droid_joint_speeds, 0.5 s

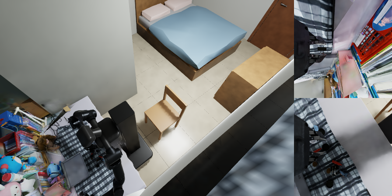R joints -35 -43 101 -126 56 33 77, 167 -87 41, -2 0 -100, 50 87 -2, 43. L joints -18 36 -22 -67 76 50 -19, 478 220 52, 46 -70 -55, -4 -63 78, 34. Camera -88 562 1846, -31 -41 -86, -80 60 0

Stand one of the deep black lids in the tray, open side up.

[0.01, 0.04, 0.00, 0.09, -0.02, -0.03, -0.06, 0.59, 0.00, -0.02, -0.02, 0.04, -0.03, -0.03, -0.03, 0.81]
